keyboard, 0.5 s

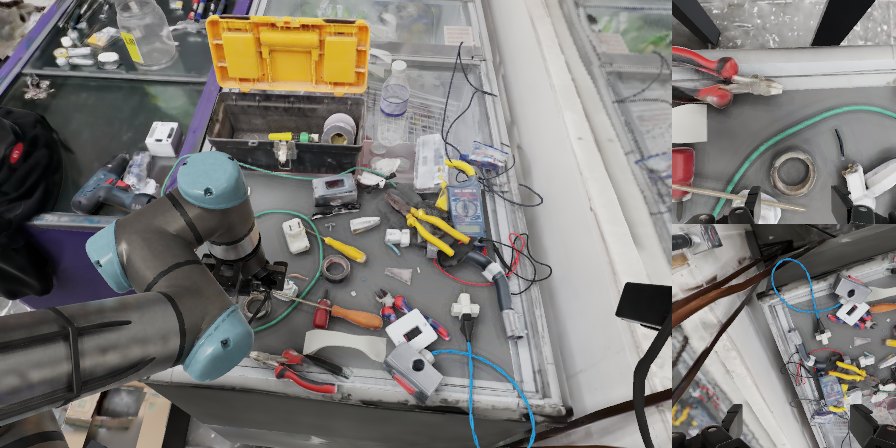R 292 341 126, 18 88 44, -92 -1 39, 88. L -146 701 330, 0 100 0, -99 0 12, 60. Camera 768, 0 83 56, 100 0 0

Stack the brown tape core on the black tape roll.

L> f6 x1
